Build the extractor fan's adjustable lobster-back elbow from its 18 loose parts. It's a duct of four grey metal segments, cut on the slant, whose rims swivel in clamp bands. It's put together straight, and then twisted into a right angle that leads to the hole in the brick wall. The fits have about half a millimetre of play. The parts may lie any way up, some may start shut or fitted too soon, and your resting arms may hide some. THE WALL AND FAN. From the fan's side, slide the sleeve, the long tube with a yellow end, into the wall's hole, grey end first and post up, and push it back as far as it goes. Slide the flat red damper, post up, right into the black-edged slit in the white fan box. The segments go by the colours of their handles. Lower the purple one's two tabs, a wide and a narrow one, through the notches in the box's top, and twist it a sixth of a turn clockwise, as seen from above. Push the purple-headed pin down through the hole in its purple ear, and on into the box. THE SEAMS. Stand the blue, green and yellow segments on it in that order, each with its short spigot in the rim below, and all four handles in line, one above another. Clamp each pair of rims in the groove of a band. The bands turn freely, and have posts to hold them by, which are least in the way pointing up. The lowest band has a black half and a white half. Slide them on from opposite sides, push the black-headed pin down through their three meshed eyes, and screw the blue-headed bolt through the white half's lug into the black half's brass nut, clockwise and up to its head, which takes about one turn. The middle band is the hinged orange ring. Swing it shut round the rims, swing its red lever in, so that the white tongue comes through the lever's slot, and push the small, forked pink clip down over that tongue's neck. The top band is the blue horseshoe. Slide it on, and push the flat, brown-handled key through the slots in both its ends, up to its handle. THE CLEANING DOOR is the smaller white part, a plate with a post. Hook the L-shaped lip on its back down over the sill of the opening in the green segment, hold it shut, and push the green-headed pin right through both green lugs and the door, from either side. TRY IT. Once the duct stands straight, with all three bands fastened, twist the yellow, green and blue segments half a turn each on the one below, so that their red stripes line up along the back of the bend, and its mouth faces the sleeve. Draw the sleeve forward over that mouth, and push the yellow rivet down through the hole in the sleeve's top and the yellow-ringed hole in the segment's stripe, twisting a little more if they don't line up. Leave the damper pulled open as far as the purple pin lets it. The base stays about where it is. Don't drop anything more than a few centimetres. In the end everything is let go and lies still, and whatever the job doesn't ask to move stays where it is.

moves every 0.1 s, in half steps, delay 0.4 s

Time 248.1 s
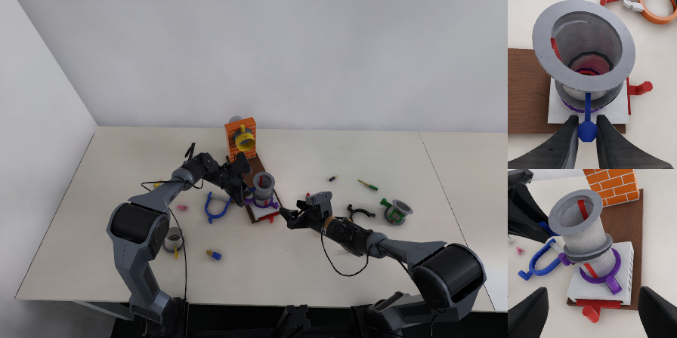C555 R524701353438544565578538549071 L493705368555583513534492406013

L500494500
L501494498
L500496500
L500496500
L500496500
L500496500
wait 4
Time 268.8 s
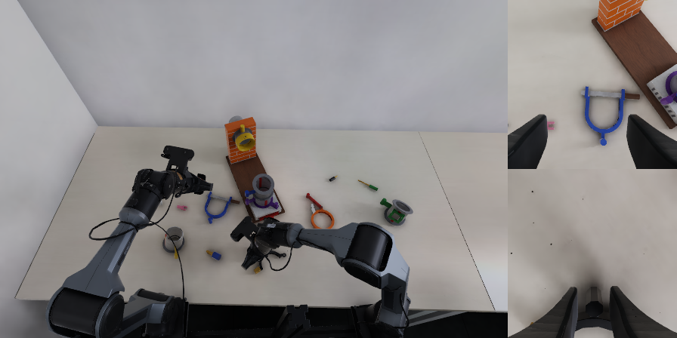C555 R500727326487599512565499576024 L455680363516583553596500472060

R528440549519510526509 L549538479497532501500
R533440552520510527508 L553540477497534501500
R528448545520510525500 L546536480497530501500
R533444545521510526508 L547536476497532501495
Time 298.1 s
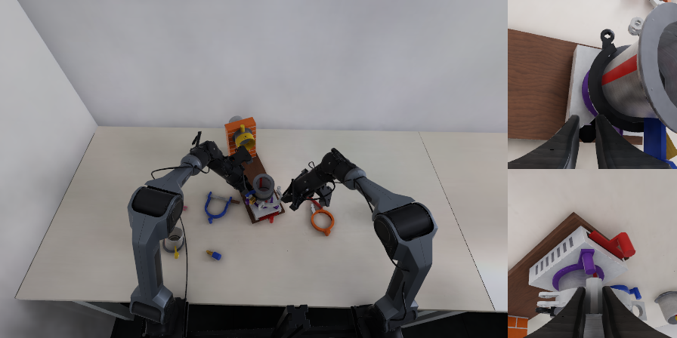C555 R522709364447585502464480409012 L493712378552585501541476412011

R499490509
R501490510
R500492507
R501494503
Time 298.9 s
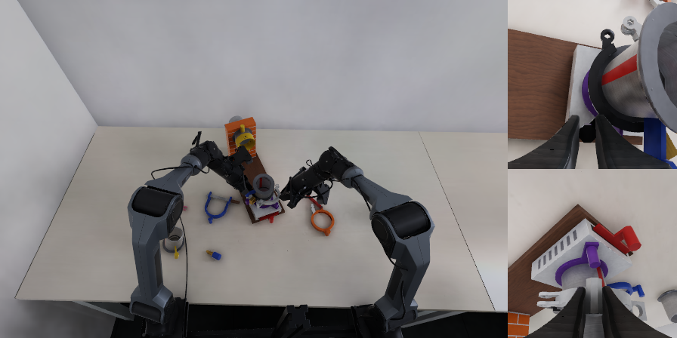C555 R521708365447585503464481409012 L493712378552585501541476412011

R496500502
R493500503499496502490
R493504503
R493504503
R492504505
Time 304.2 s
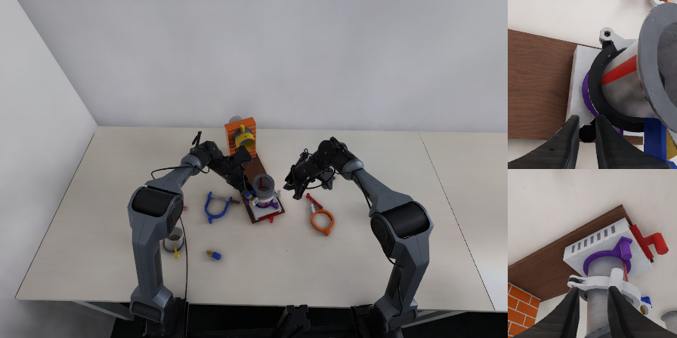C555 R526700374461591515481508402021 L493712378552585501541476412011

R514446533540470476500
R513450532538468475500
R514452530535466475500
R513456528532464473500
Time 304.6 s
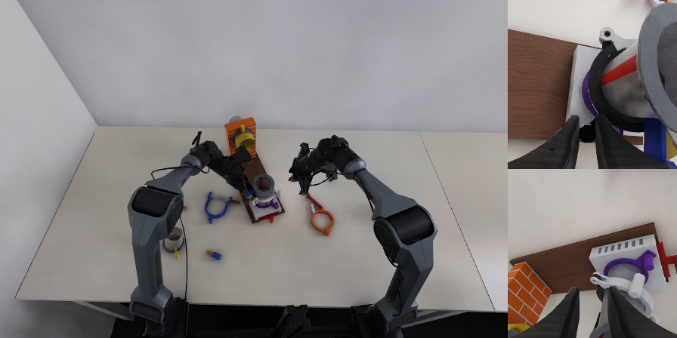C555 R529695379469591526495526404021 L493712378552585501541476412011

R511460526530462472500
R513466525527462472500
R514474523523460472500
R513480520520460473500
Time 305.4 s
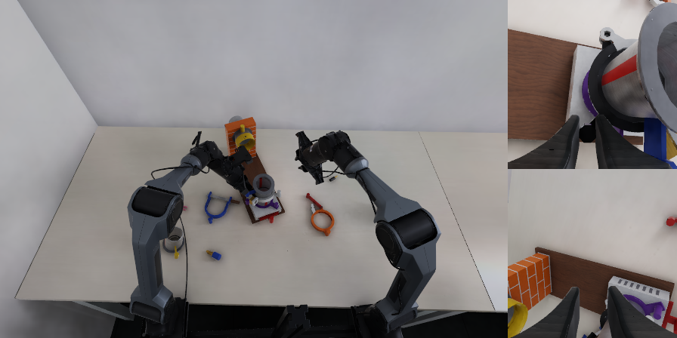C555 R535688386480589541540545420021 L493712378552585501541476412011

R517512514505456470500
R518510512504456472500
R518510512504456472500
R518510512506456473500
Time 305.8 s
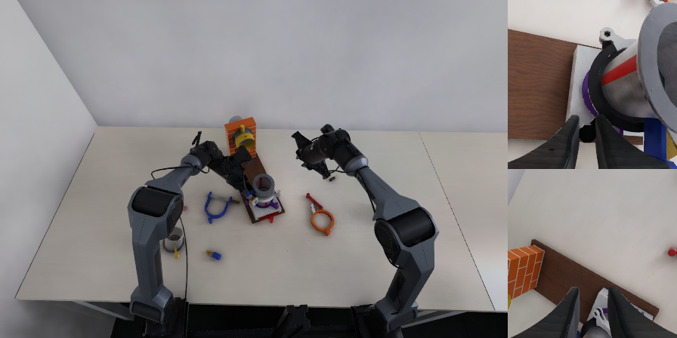C555 R537689388483590541566541437021 L494712378552585501541476412011

R518510512506456473500
R518510512503456473500
R520510513503456473500
R520510513503456473500
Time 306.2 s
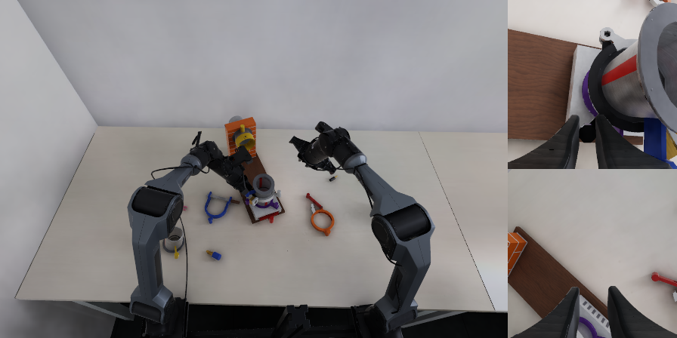C555 R539692389486591538582532453021 L494712378552585501541476412011

R518510512503456473500
R518510512502454475500
R518510512502454475500
R520510510502454475500
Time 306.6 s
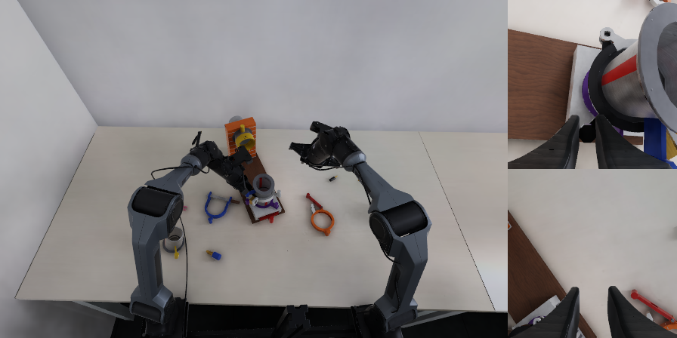C555 R543695391489593535596519478021 L494712378552585501541476412011

R520510510501454477500
R520510510501454477505
R518508512501454477505
R520508510499454476500
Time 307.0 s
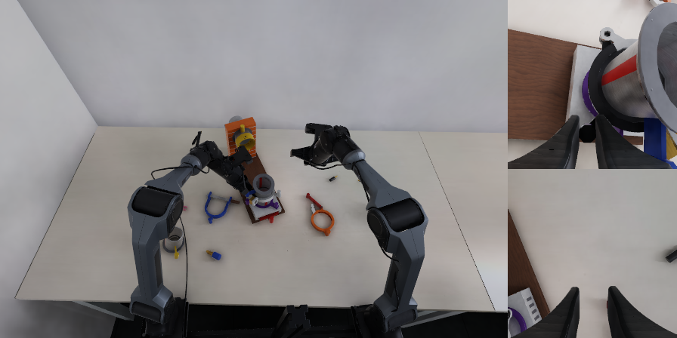C555 R545698392492594533600509500021 L494712378552585501541476412011

R520510510498454477500
R521510509498454477500
R521510509500454478500
R520510510499454480500
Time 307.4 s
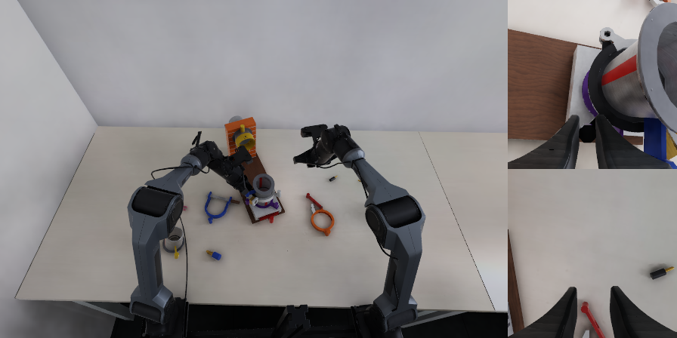C555 R548701393494595530597498525025 L494712378552585501541476412011

R520510510499454480500
R521510509497454479500
R521510509497454479500
R521510509496452481500
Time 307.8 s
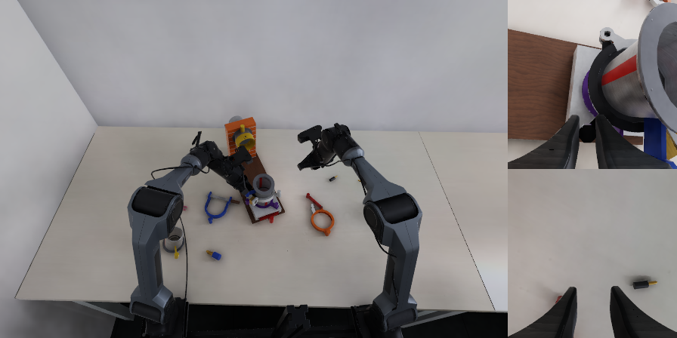C555 R551704393497596527587489548025 L494712378552585501541476412011

R521510509496452481500
R522510507495452482500
R520510506495454482500
R520510506495454482500
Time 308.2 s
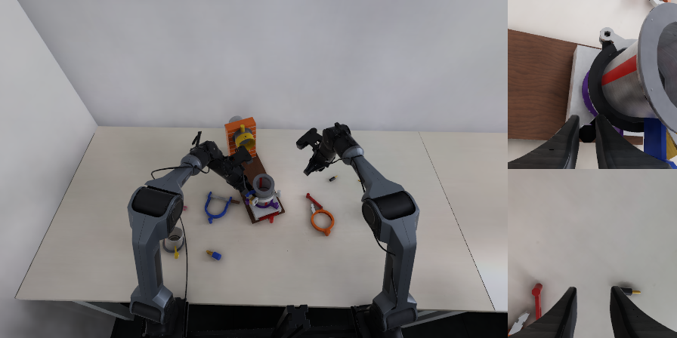C555 R554707394500597524570483569025 L494712378552585501541476412011

R520510506495452482500
R522510507495452482500
R522510507494452484500
R522510507495452485500
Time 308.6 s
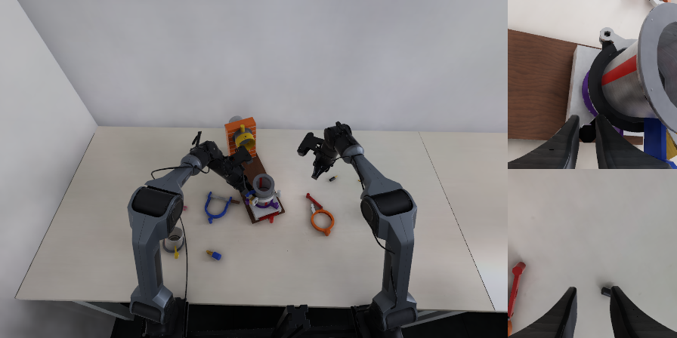C555 R557710394503598520545481587025 L494712378552585501541476412011

R521510504495452485500
R521508504494456487505
R518510502496460488505
R515508503497466491500
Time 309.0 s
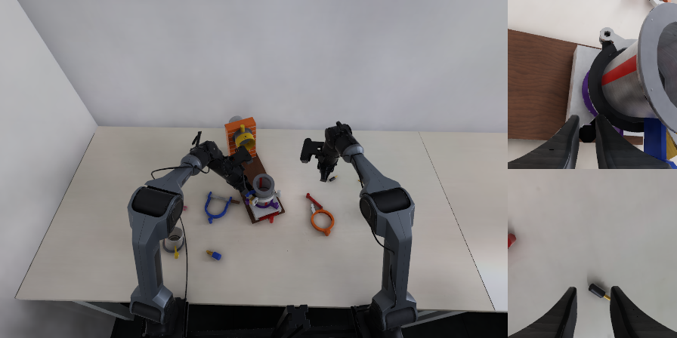C555 R560712395504598518523482596025 L494712378552585501541476412011

R514506504497468491500
R516510501495468490500
R516510501495468490500
R511504502497478493500
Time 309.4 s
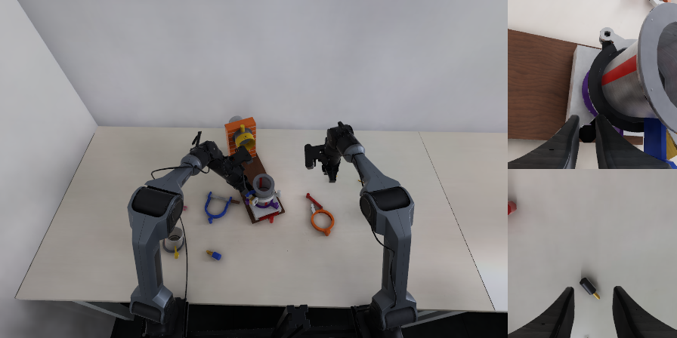C555 R563714395506598516497484599030 L494712378552585501541476412011

R505500503500488496500
R502496504
R502496504
hold
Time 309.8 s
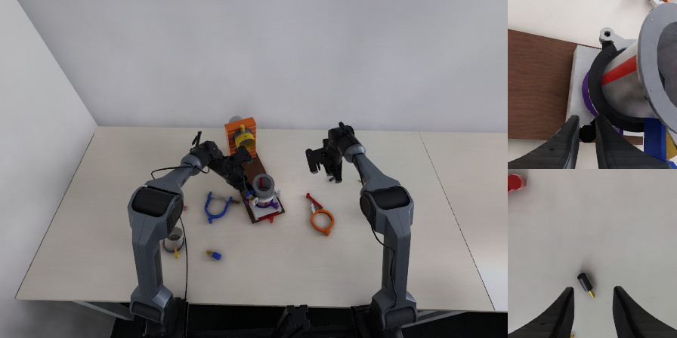C555 R565716395507599515483487598030 L494712378552585501541476412011

hold
R507502500496482495500
R513508501494468491500
R512508500495472492500
R513510501494474494500
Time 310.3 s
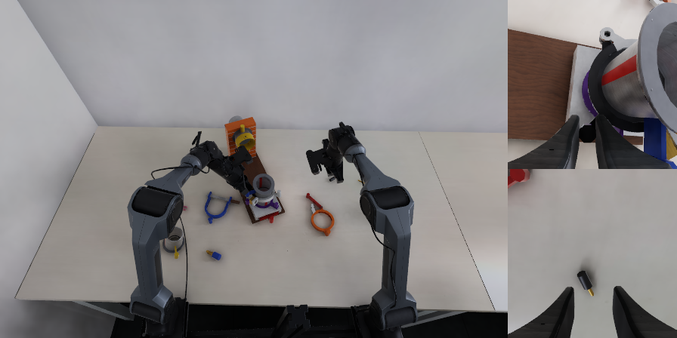C555 R566716395508599515481487597030 L494712378552585501541476412011

R513510501494474494500
R514510500494472494500
R514510500494470494500
R514510500494470494500
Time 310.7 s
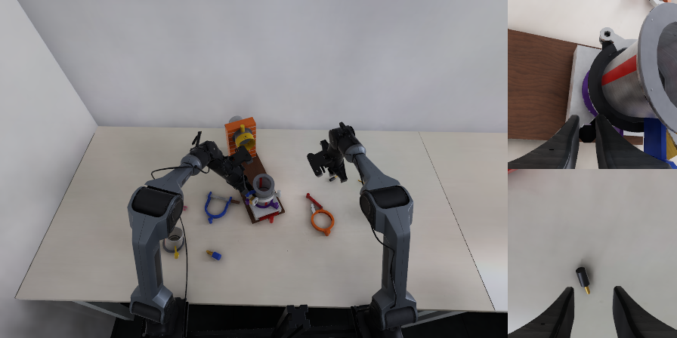C555 R567717396509599514467489594030 L494712378552585501541476412011

R513512499494470494500
R510508499496480495500
R506504499498490496500
R503504499
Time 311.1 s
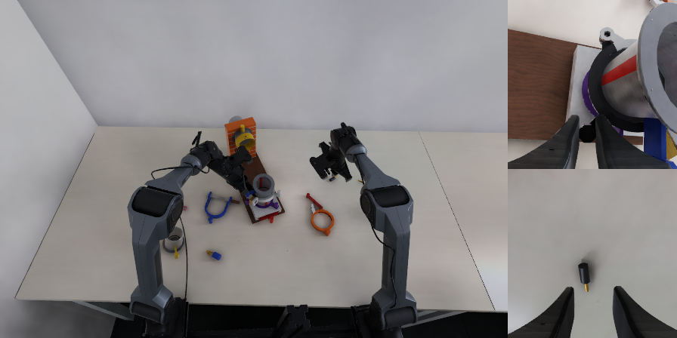C555 R569719396509599513451493587030 L494712378552585501541476412011

hold
hold
hold
hold
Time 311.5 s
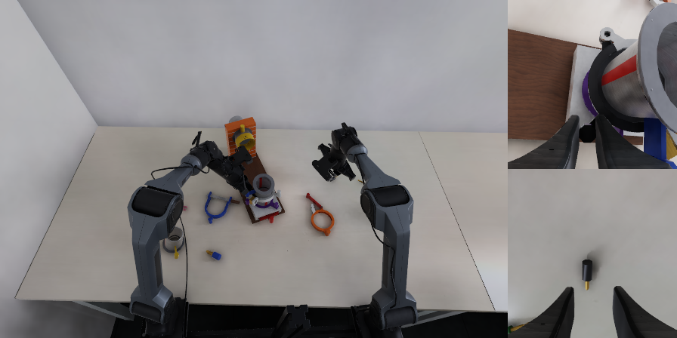C555 R570720396510599512444495583030 L494712378552585501541476412011

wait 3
R503518499496502500500
R503534499494504498500
R504536500494504498500
R504532500496504500500
R504524505
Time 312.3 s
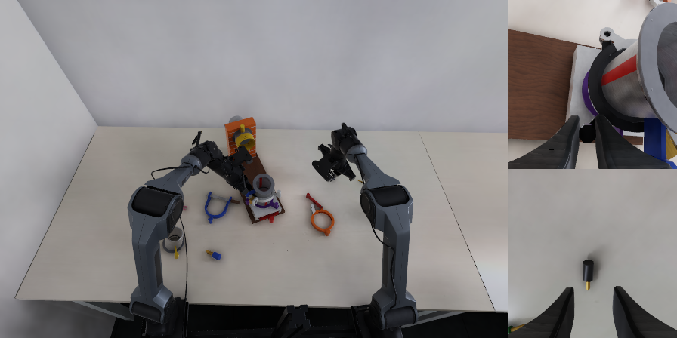C555 R571722396510599511444497583030 L494712378552585501541476412012

R503520507500504500500
R505514508
R505512508
R503510509504504500500
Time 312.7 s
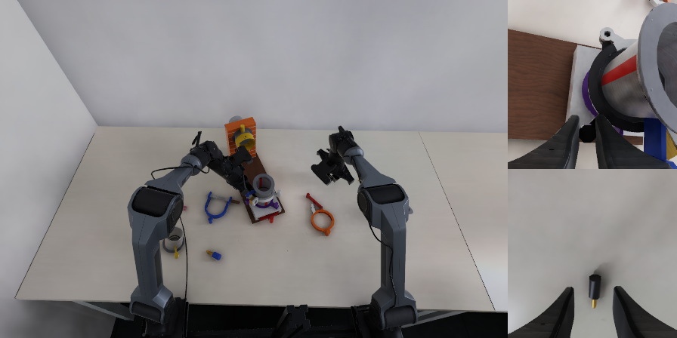C555 R571728394512599506444501583030 L494712378552585501541476412012

R505512510504504500500
R505516508504504500500
R505516503
R503510502
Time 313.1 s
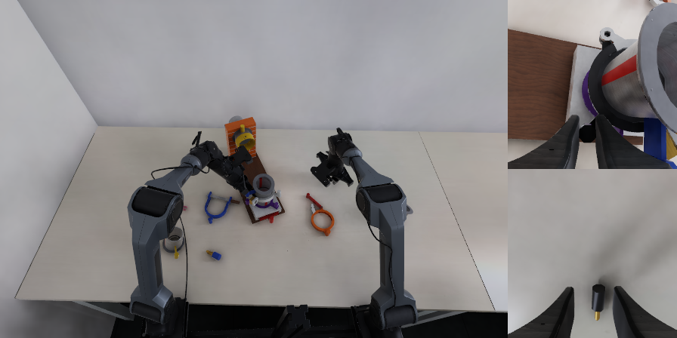C555 R571730394512599505444502583030 L494712378552585501541476412012

R504506500
R504504500
R504502500
R503502499
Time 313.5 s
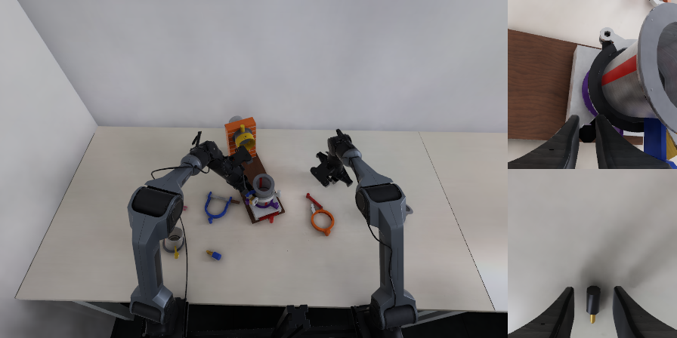C555 R571732395512599507444501583030 L494712378552585501541476412012

hold
R501502498500502500471
R501500498500502500471
R500500500500500500485
R500500500500500500491
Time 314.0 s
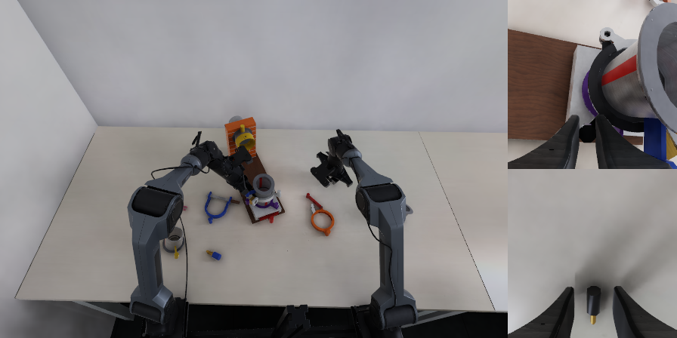C555 R572732395512599507445501583030 L494712378552585501541476412012

R500500500500500500491
R500500500500500500491
hold
hold
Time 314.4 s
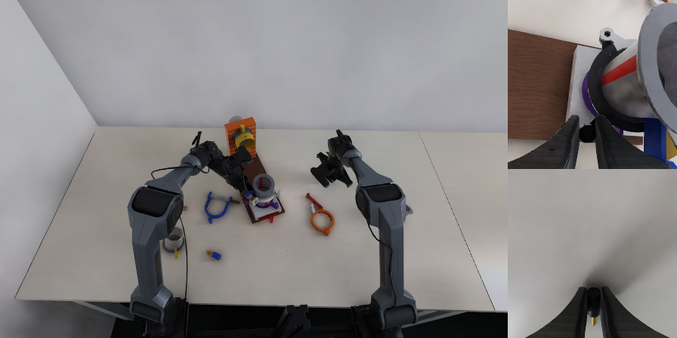C555 R572732395512599507446500584010 L494712378552585501541476412012

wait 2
R503472507503504499491
R506444513508508498491
R510444528521518497491
R514448540529526495491
R515462550537532495491
R513474554539532499491
R508476550539530502491
R502474552541528503491
R500470552542528506491
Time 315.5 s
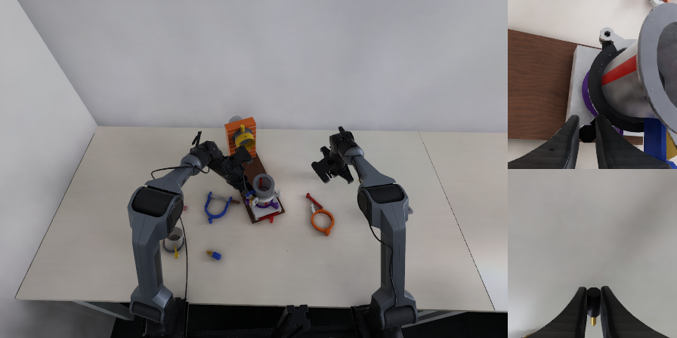C555 R575726400516597517457492590010 L494712378552585501541476412012

R494466553544526509491
R489464550545524512491
R485462550544522517491
R476460549545520519491
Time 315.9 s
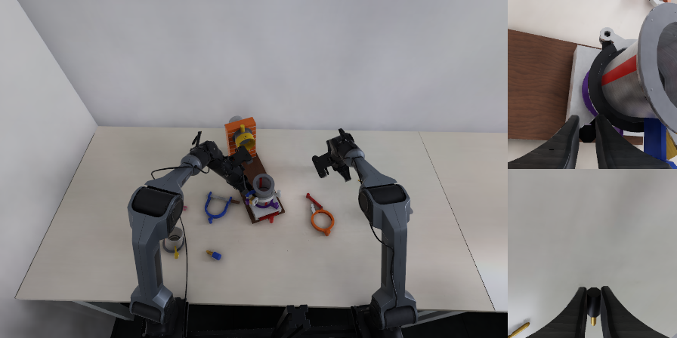C555 R578725409522591534475471592010 L494712378552585501541476412012

R471458548542518523491
R465456544542516527491
R459454540541512529491
R451454535540510533491
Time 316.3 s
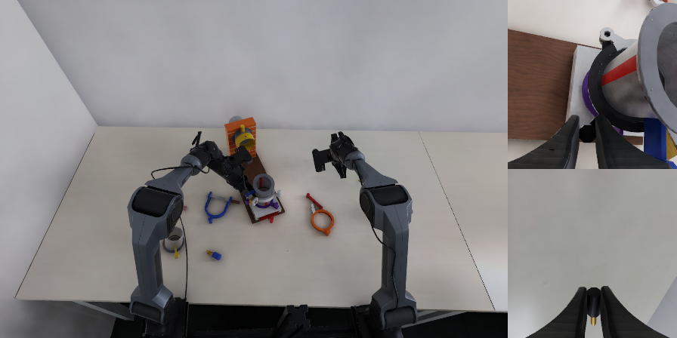C555 R578723415521585549489452587010 L494712378552585501541476412012

R446454532538506537491
R437454528536502540491
R433454526532500542491
R425450520529494543491
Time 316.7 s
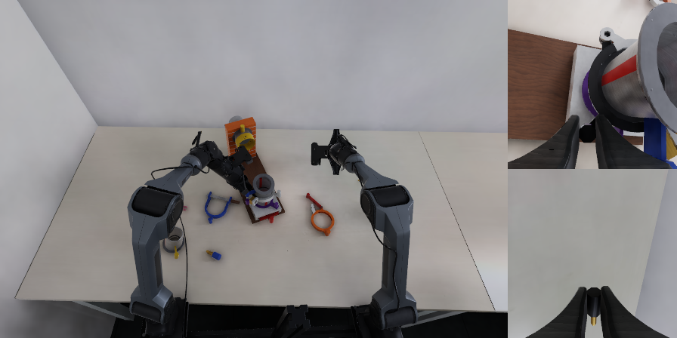C555 R574719421516575564505435576010 L494712378552585501541476412012

R419446519529490543491
R412442514528484542491
R409438512528480542491
R406440501524478544491
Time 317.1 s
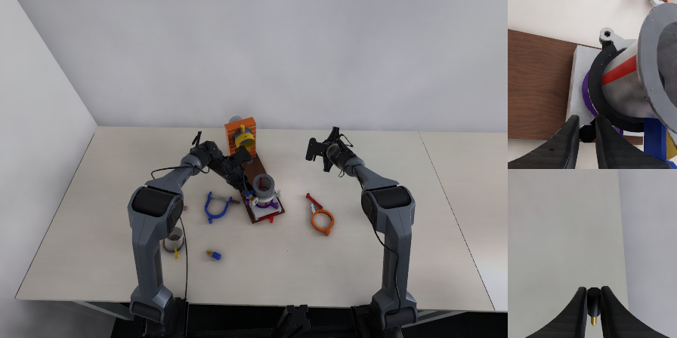C555 R566715424503566575522426564010 L494712378552585501541476412012

R409440493520478546491
R411448483512480548491
R415454473505482548491
R417462466498482547491
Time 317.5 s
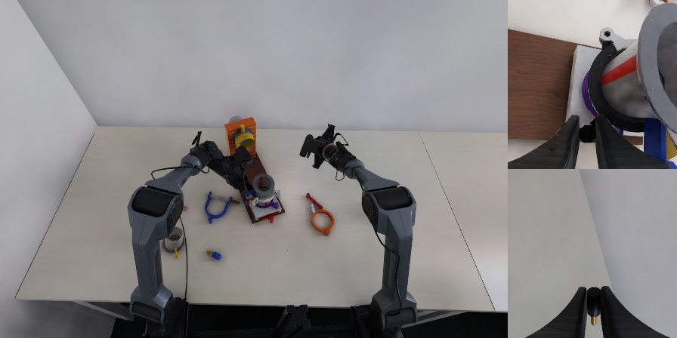C555 R552709426480553582535426557010 L494712378552585501541476412012

R419466459496482547491
R422470454491480547491
R426472449487480546491
R429474444483480544491
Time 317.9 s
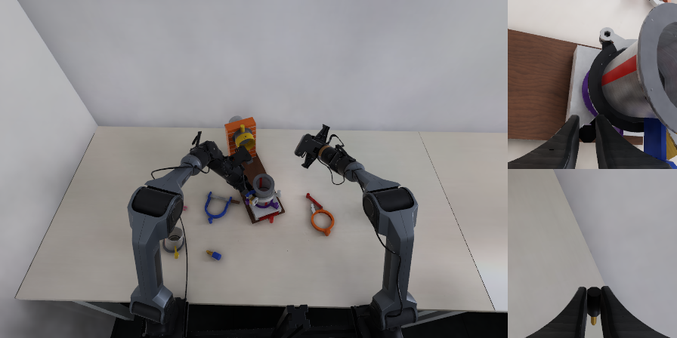C555 R542706423463546581547434559010 L494712378552585501541476412012

R430476443480480542491
R432476439478480541491
R434476436477480540491
R439476432476478537491
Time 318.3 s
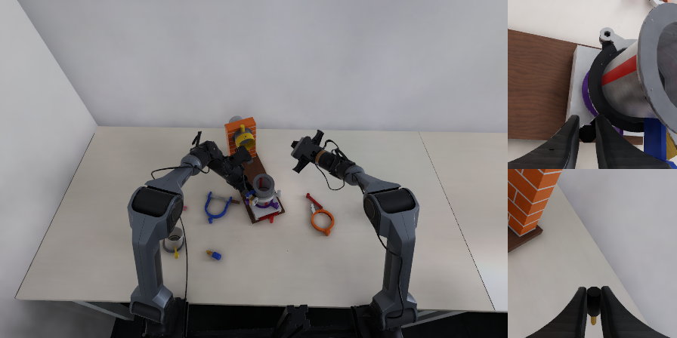C555 R532705415446542573556452568010 L494712378552585501541476412012

R440476430474478536491
R444476428471478534491
R449478429470478531491
R460478448481484521491
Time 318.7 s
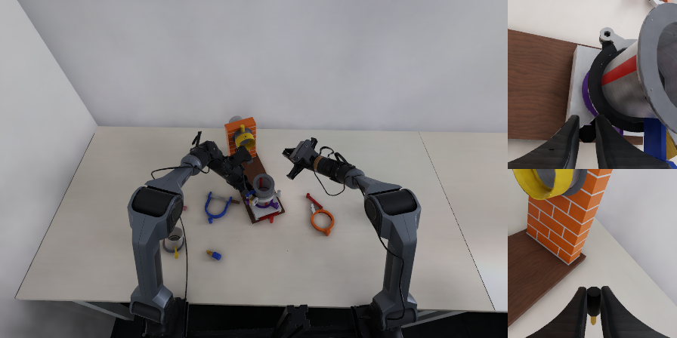C555 R524704405432539562557475578010 L494712378552585501541476412012

R466478454484486518491
R471478457485486516491
R472480455484486518491
R475480462486488515491
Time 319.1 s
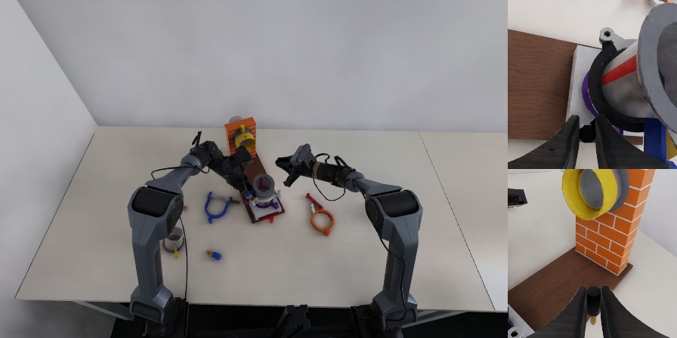C555 R517703395420536548551499586010 L494712378552585501541476412012

R479486470491490511491
R484490477495494508491
R484494480498494506491
R486496481498494506491
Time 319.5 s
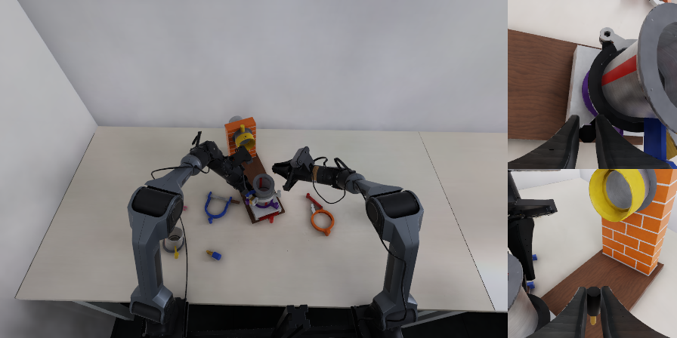C555 R514703389415534540546511588010 L494712378552585501541476412012

R486496484498494506491
R486498484497494508491
R487498487498496506491
R489498491
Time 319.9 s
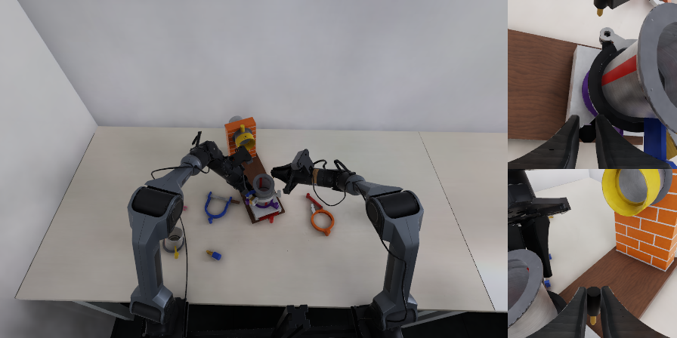C555 R513704386414534537544516588010 L494712378552585501541476412012

R492496495
R489494498
R489492498
R489492498
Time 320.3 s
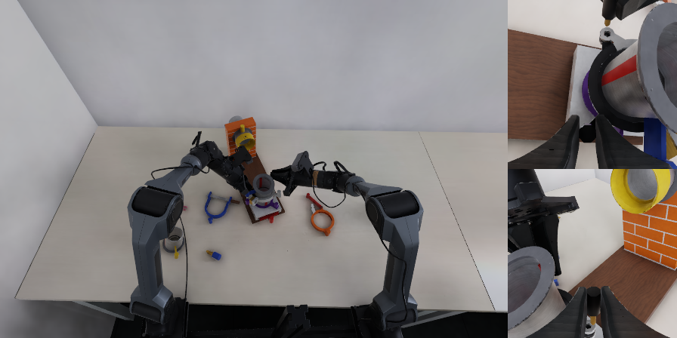C555 R513704384412533535542518589010 L494712378552585501541476412012

R491494499
R494494501
R497496501
hold
hold
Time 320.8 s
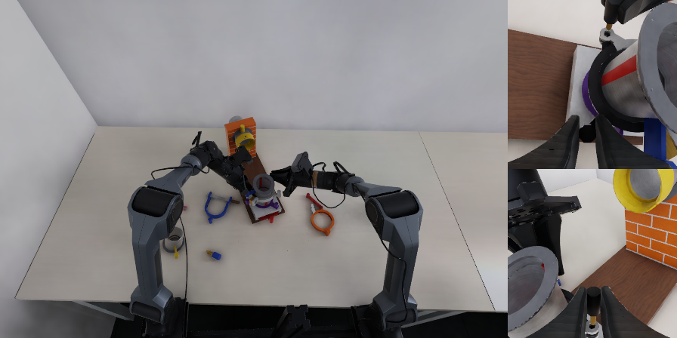C555 R512704384412532535542518589010 L494712378552585501541476412012

R502502501
R503504502500498500491
R504506500
R503506499500496500491
R504504500
R505504503
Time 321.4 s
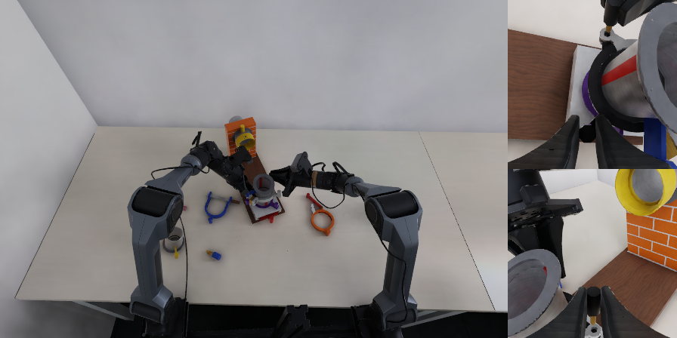C555 R512704384412531534541518589010 L494712378552585501541476412012

R505504503
R507502504
R507502504
R507504504
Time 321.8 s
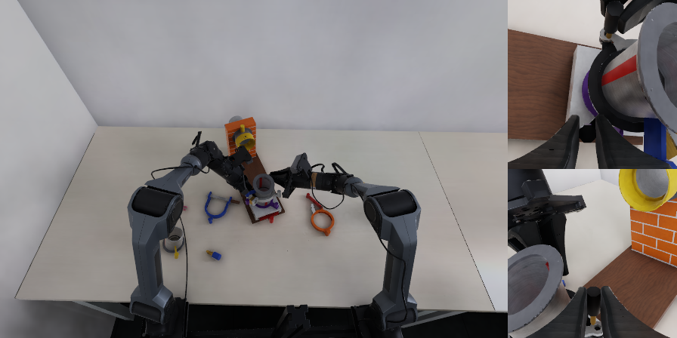C555 R511705383411531533540520590010 L494712378552585501541476412012

R507504504
R507504504
R507504504
R507504504
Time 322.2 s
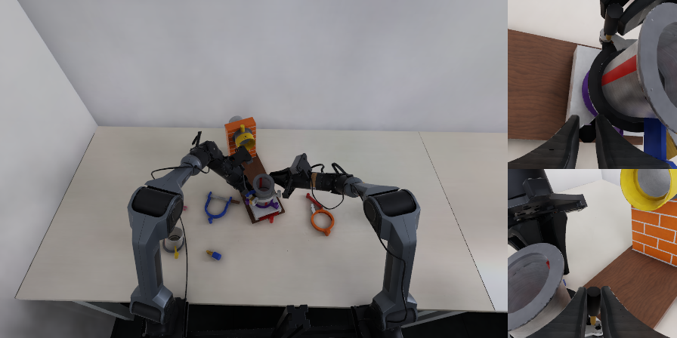C555 R511705383411531533539519590010 L494712378552585501541476412012

R505502503
R503502502
hold
hold
hold
